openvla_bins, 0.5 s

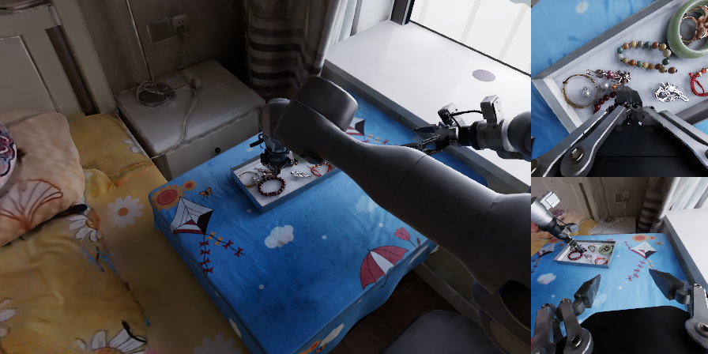R 387 -104 1055, -62 -3 79, 66 -56 50, 88. L 30 -7 1191, -2 45 89, 100 -5 5, 3. Camera 904, 0 -66 -75

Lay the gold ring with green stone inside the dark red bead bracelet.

128 128 128 128 128 128 255 129 128 118 128 128 128 0
